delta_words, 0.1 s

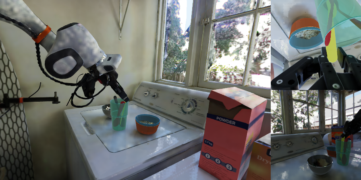R -39 136 598, 50 73 47, -44 -26 86, 21. Camera 301, 1 16 99, 100 -5 0

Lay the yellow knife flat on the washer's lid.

R right 3 up 19 tipaway 0 close 21
